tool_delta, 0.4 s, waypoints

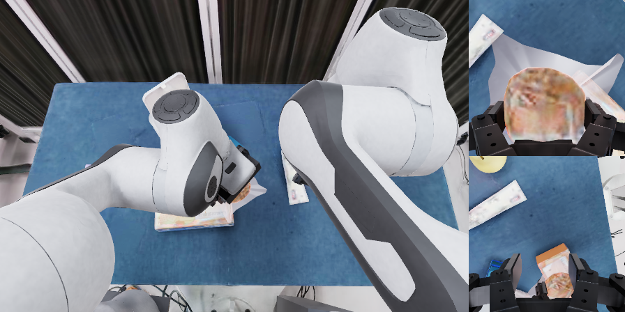R 135 571 201, -15 98 -14, -32 -18 -93, 46. L -1 697 195, 24 97 -9, -66 10 -75, 66. Camera 864, 0 93 36, 100 0 0

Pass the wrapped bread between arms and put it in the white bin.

R352506521471485541501 L404561400529525443501
